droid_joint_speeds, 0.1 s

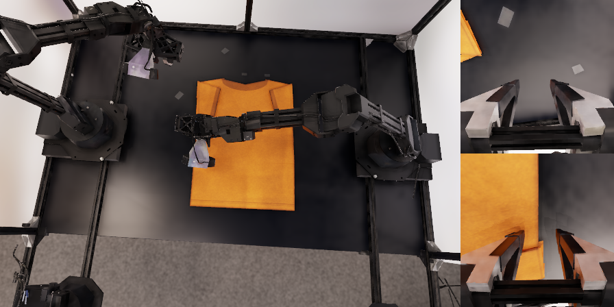R joints 3 50 -31 -24 60 -76, 41 141 22, 33 23 -92, -2 97 24, 35. L joints 42 -8 36 4 59 139, 207 250 120, 9 0 -100, 16 99 1, 35. Camera -283 21 928, 26 1 -97, 6 -100 1

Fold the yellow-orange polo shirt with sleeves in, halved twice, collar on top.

[0.00, 0.01, -0.04, 0.01, 0.03, -0.01, 0.48, 0.00, 0.00, 0.00, 0.00, 0.00, 0.00, 0.40]
